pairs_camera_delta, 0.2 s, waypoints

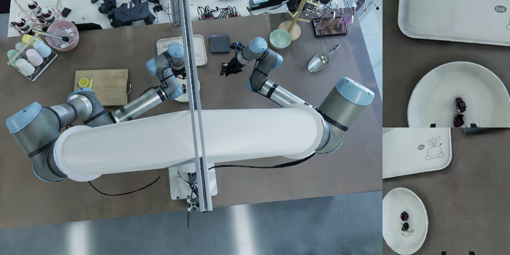R 188 -306 1631, -45 29 85, 89 5 45, 31. L -69 -284 1664, 1 28 96, 97 -22 5, 44. Camera 1647, -1 -27 -96

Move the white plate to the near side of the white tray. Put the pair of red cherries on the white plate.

R: position x=+0 y=-1 z=-1 grip=+1 | L: position x=-26 y=-14 z=-22 rotation rx=+0.0 ry=-0.1 rz=-0.1 grip=-1
